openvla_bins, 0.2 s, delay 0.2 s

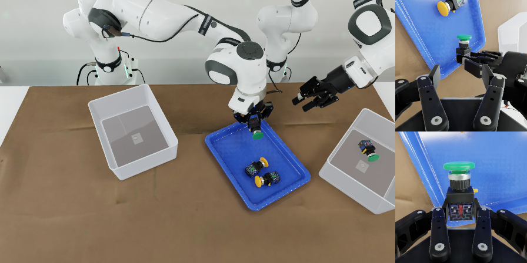R 207 -31 975, 21 54 82, -97 21 11, 39. L 334 -86 857, -65 48 59, -76 -30 -58, 61. Camera 874, 2 -57 -82

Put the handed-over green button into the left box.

128 122 119 131 146 116 0 115 129 127 127 125 130 180
